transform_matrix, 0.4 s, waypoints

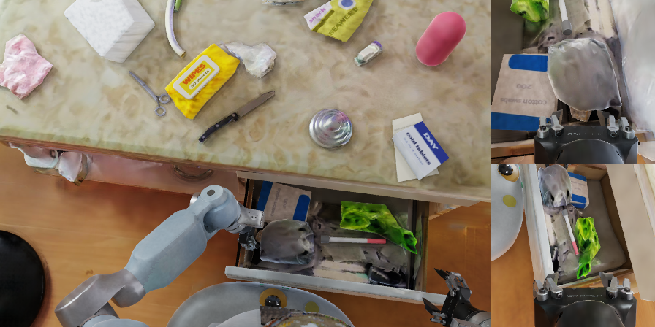R 212 -352 340, 45 23 -86, 89 -18 41, 74. L 306 42 112, -4 -38 -92, -100 10 0, 62. Camera 114 61 1529, 27 3 -96, 13 -99 0
right matrix: 0.062 0.891 0.449 0.212 0.955 -0.183 0.231 -0.352 0.288 0.415 -0.863 0.340; gripper: 0.074
left matrix: -0.088 -0.995 -0.041 0.306 -0.920 0.097 -0.380 0.042 0.382 0.005 -0.924 0.112; gripper: 0.062

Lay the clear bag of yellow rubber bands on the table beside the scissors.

right matrix: 0.063 0.890 0.451 0.212 0.956 -0.184 0.230 -0.352 0.287 0.416 -0.863 0.340; gripper: 0.075
left matrix: -0.080 -0.996 -0.041 0.304 -0.921 0.090 -0.379 0.034 0.381 0.007 -0.924 0.093; gripper: 0.021
